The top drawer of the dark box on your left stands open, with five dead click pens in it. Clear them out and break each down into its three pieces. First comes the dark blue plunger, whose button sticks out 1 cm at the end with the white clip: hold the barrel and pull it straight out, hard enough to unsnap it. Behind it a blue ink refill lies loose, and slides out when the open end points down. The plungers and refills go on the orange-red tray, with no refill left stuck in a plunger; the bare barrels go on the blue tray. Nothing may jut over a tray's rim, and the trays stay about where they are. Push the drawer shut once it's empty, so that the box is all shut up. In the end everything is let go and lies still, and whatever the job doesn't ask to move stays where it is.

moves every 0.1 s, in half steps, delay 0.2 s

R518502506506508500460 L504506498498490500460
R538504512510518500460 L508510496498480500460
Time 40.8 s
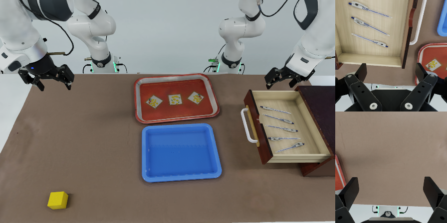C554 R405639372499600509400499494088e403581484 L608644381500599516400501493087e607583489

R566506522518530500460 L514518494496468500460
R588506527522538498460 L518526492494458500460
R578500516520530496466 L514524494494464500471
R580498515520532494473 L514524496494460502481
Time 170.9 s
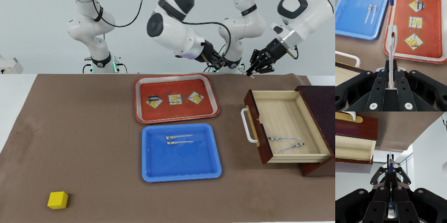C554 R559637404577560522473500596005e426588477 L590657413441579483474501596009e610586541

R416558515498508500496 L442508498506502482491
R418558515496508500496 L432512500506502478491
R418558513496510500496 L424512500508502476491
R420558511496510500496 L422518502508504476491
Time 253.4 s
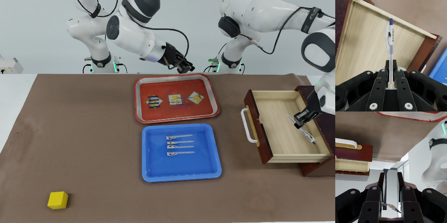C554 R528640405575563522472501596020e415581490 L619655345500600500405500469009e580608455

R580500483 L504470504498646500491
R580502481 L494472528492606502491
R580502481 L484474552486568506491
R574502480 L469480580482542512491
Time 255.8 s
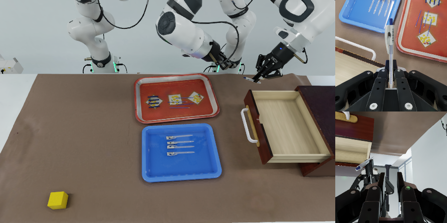C554 R566639408575563522472501596020e430590475 L594656403448583481466500594009e571589519

R520506480502504496500 L480498540498506506491
R518504480502504496500 L480498538498506506491e498508532
R518504482 L480498536498506504491e498506532
R518504482 L480498534500506506491
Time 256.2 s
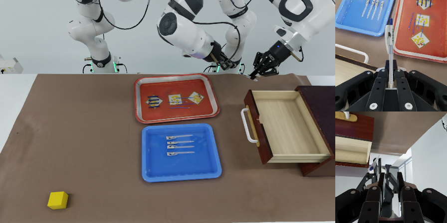C554 R567640408575563522472501596020e430591475 L593656407444581482470500595009e570589521

R518506482 L482498534500506506491
R518506482 L486498530
R516506484 L488496524
R512504484 L490496520
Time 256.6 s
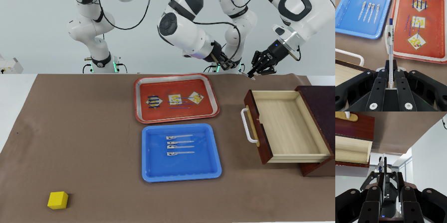C554 R567640408575563522472501596020e431591475 L591657410441579483472501596009e571589524

R510502486 L490494516
R508500488 L490494516
R506500490 L490494516
R506500492 L490494516
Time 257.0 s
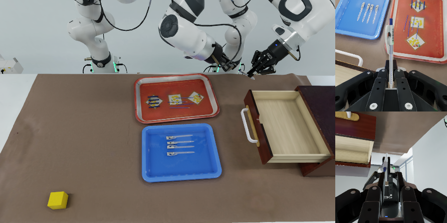C554 R569640407575562521472501596020e431592474 L591657411440578483473500596009e571589524

R504500492 L490494516
R504500492 L492496514
R504500492 L494498510
R504502492 L496500506
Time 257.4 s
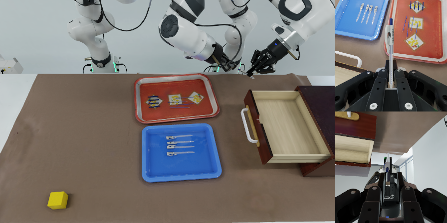C554 R569640407576562521472501596020e432592473 L590656412440578483474500597009e571590525

R504502492
R502502492
R502500492
R502500492
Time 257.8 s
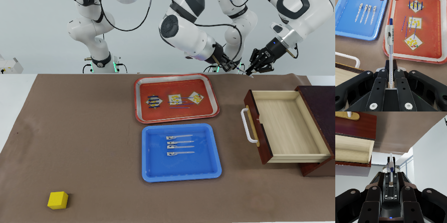C554 R569640407576562521473501596020e432592473 L589656413440579483474501597009e570591527

R502500494
hold
hold
hold
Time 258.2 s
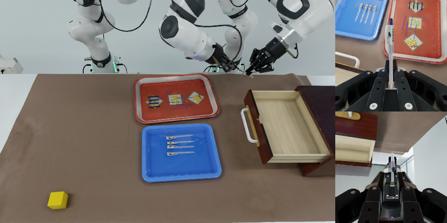C554 R569640406576562521473500596020e432592473 L589656413440579483474501596009e570591527

hold
hold
hold
hold
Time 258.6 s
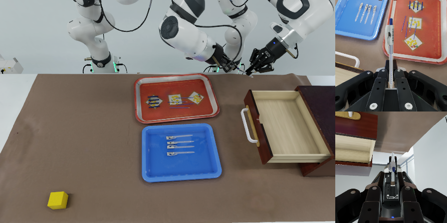C554 R569640406576561521473500596020e432592473 L589656413440579483473500596009e570591527

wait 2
R504506502
R508510504500500498500
R516518506502500496500
R520522508502500494500
R518520508502500494500
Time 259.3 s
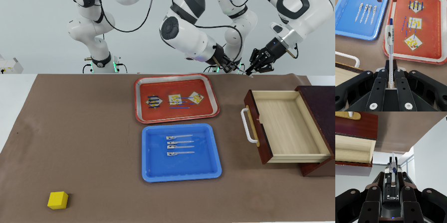C554 R570641406576561521473500596020e432592472 L589656413440579483473500596009e570591527

R516516508502500492500
R514512508502500492500
R514510510500498492500
R512506510500498492500
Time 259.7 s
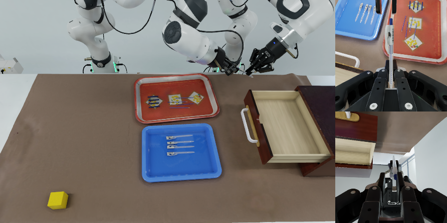C554 R573644406577561521474499597020e433594471 L589656413440579483473500596009e570591527

R514506512500498492500
R516506512500498492500
R514506510500498492500
R512502510500498492500
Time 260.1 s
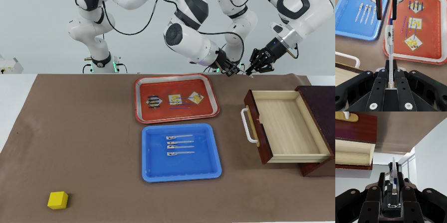C554 R574646407577560521475499597020e434594470 L589656413440578483473500596009e570591526

R510500508500498492500
R508496508500498492500
R508496508500498492500
R508496508500496492500
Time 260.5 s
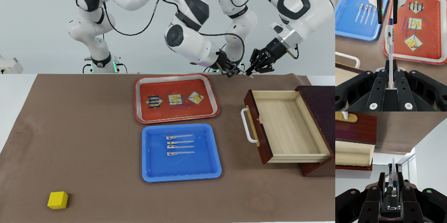C554 R575647407577560521475499597020e434595470 L589656412440578483473500596009e570590526

R508496508500496492500
R508496508500496492500
R508496508500498492500
R508494508500498492500
R506496508500498494500
R504498506
R504498506
R504498506
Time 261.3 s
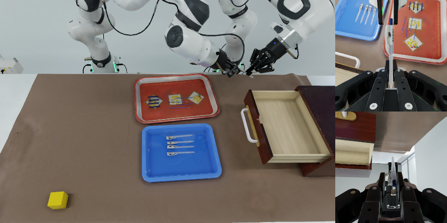C554 R575647407578559521474499597020e434595470 L589656412440578483473500596009e570590526

R504498506
R504498506
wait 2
R496502500
R496502500
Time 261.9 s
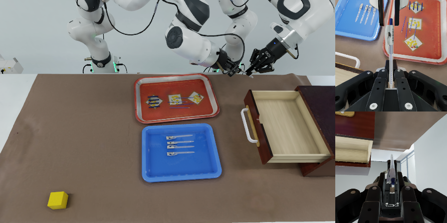C554 R576646408579558522474499596020e435595470 L589656412440578484473500596009e570590526

R496502500
R496502502
R496502502
R496502502
R496502502
R494502502
R494502504
R494502504
R494500502498500500481
R494500502498500500481
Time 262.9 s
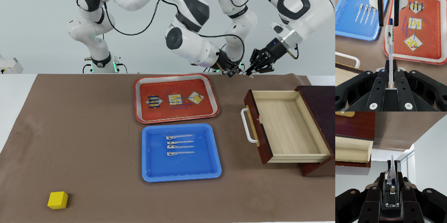C554 R576646408579557522474500596020e435595470 L589656412440578484473500596009e570590526

R494498502498500500481
R494498502500500502488
R494498502500500502488
R494498502500500502488
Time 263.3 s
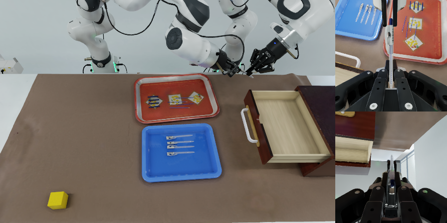C554 R576647408579557522473500596012e435595470 L590656412440578483473500596009e570590526

R494498502
R494498502
R494498502
R494498502
R488494500
R482490500
R474484496
R466478494
R458472492 L502502502
R452468488 L504506502
R446464486 L508508502
R442460484 L514510502
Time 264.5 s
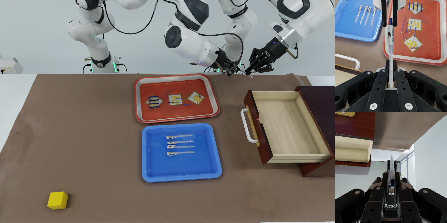C554 R575646408579558522473500596012e434594471 L588655412439578484474500597009e570590526

R438458482 L520514502
R436454480 L526516504500496494491
R432452478 L532520504500496494491
R430448476 L538524504500496492491
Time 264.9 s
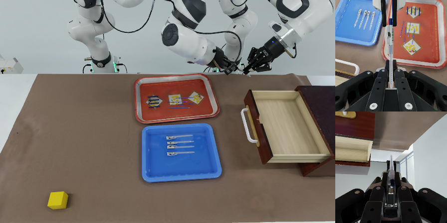C554 R572644408578558522473500596012e432593472 L585653412438577485475500597009e570590527

R426446474 L544526506500494492491
R422442472 L548530506500494492491
R428446472 L554534508502492490491
R434450472 L560538508502492488491
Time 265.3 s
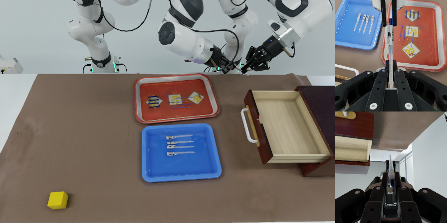C554 R569642408578558523472499596012e431592473 L583652412437576485477500597009e571590527

R440454472 L564542508502490488491
R442456472 L566544510502490488491
R442456472 L568544510502490488491
R442456472 L568544510502490488491
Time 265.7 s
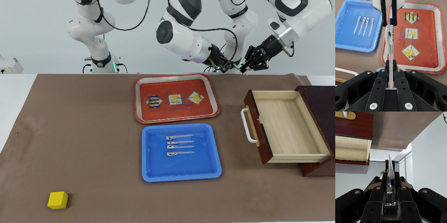C554 R568641408578558523472499596012e430591474 L581651411436575485478500597009e571590527

R442456472 L568544510502490488491
R442456472 L568544510502490488491
R442456472 L568544510502490488491
R442456472 L568544510502490488491
R442456472 L568544510502490488491
R444456472 L568544510502490488491
R444456472 L568544510502490488491
R500500500500500500490 L568544510502490488491
L568544510502490488491
L568542508502490488491
R496492496 L564536504500492488491
R492486494 L560532502500492488491
R490484492 L558530500500492488491
R490484492 L558530500498492488491
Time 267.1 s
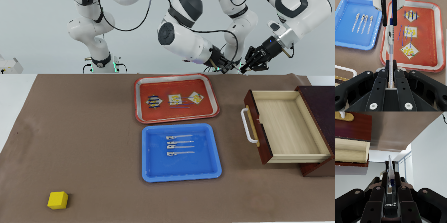C554 R569643408578558524472498596012e431591473 L582653412436576486477499597009e571590527

R490484492498500500514 L558530500498492488491
R490484492498500500508 L558530500498492488491
R490484492498500500508 L558530500498492488491
R492486494 L546522500498494492491
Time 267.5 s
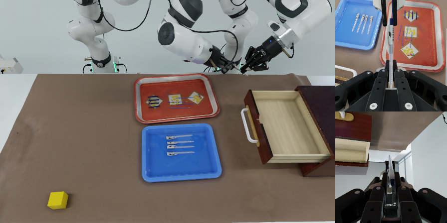C554 R569643408578558524472498596016e431591473 L583653413437576486477499597009e571590527

R494490498 L518506500
R496498500
R498502502 L492492498
L490492498
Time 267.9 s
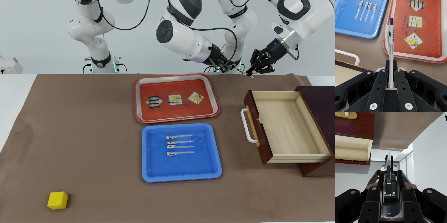C554 R568641407578558522473499596020e430591474 L591657413441579484473499596009e570590526

L490492498
L490492498
L490492498
L492492498
L494494498
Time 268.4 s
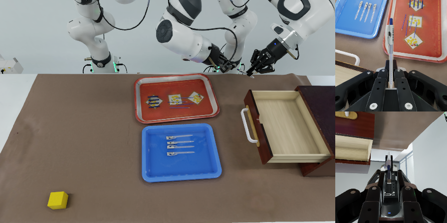C554 R568641407578558522473499596020e430591474 L591657413441579484473500596009e570590526

L496496500
hold
hold
hold
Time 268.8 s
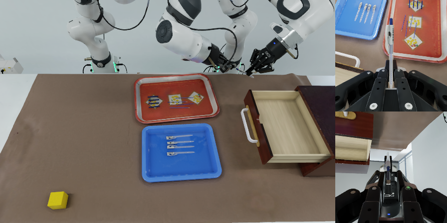C554 R567641408578558523472499596020e430591474 L590656413441579484474501597009e570590526

hold
hold
R510504498502502498500
R518508496500502494500
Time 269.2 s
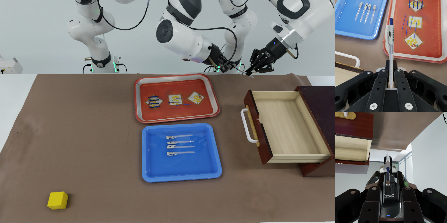C554 R567641408578558523472499596020e430591474 L590656413441579484474501597009e570590526

R526510496500504492500
R530510494500504490500
R532508492498504490500
R532504492498504488500
R532502492498504488500
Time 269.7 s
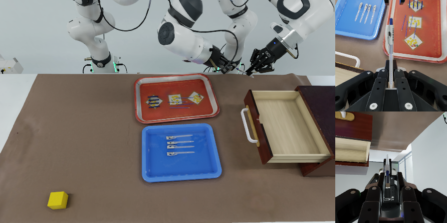C554 R569643408578558523472499596020e431592473 L590656413441579484474501597009e570590526

R532500494500504490500
R532498494500504490500
R528494494500504490500
R526490492500504490500
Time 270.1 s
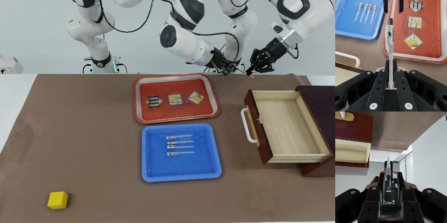C554 R571645408578558523472499596020e431592472 L590656413441579484474500597009e570590526

R524488492500504490500
R524486492500504490500
R524486492500504490500
R524488492500504490500
R524488492500502490500
R524488492500502490500
R524486492500502490500
R524486492500502490500
R524486494500502490500
R524488494500502490500
R522488494500502490500
R524490494500502490500
R526490494500504490500
R528492496500504490500
R528494496500504490500
R530496496500504490500
R530498496500504490500
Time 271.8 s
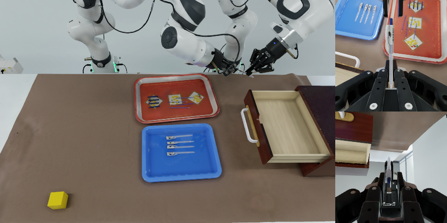C554 R572646409579558523472499596020e432593471 L590656413441579484474500596009e570590526

R528496496500504490500
R526492494500502490500
R524490494500502490500
R522488492500502490500
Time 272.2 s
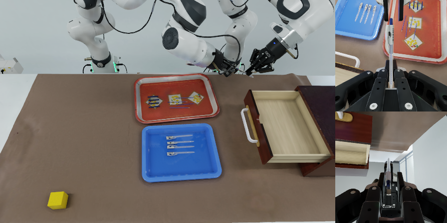C554 R573647409579558523473499596020e432593471 L590656413441579484474500596009e570590526

R522486492500504490500
R522486492500504490500
R522486492500504490500
R522486492500504490500
R522486492500504490500
R520490494500502492500
R514496494
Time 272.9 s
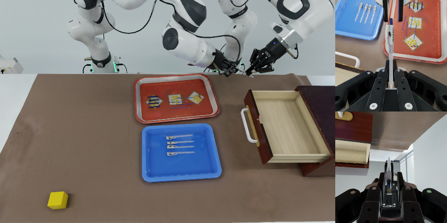C554 R574647409580556522473500596020e433593471 L590656413441579484474500596009e570590526

R508500494
R504500494
R502498496
hold
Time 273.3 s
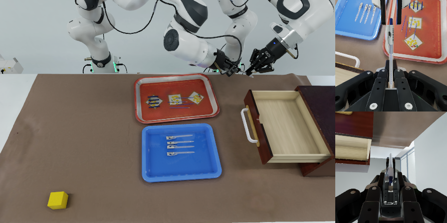C554 R575646409581554522474500596020e433594471 L590656413441579484474500596009e570590526

hold
hold
hold
hold
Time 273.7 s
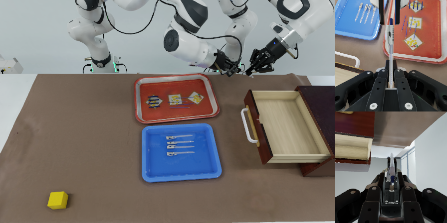C554 R576646408581554522474500596020e434594471 L590656413441579484474500596009e570590526

R500502502
R502506502
R506510504
R508514506
R510518508
R510518508
R508518508
R508518508
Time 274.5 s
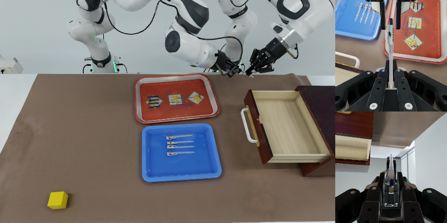C554 R577648409581554522474500596020e435595470 L590656413441579484474500596009e570590526

R508518508
R508518510
R508518512
R508518512
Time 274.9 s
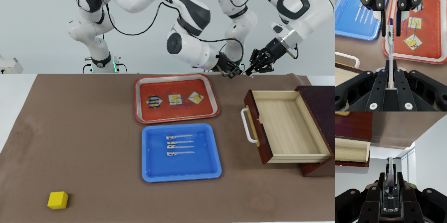C554 R579650410581554522474501597020e436596470 L589656413440579484474500596009e570590526

R508518514
R508518514
R508518514
R508518512
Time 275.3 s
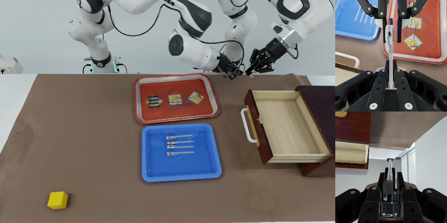C554 R580652410581554522474501597020e437596470 L589656413440579484474500596009e570590526

R508518512
R506518512
R508518512
R508518512
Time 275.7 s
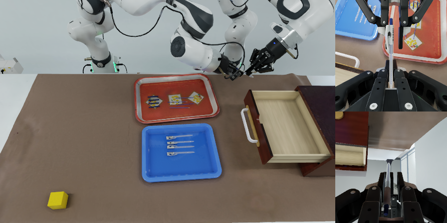C554 R582654412581554522474501596020e438597469 L589656413440579484474500596009e570590526

R508516512
R508516514
R508516514
R508516514
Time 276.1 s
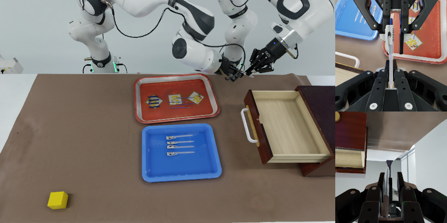C554 R583657413581554522474501597020e439598469 L589656413440579484474500596009e570590526

R508516514
R508516512
R508516512
R508516512
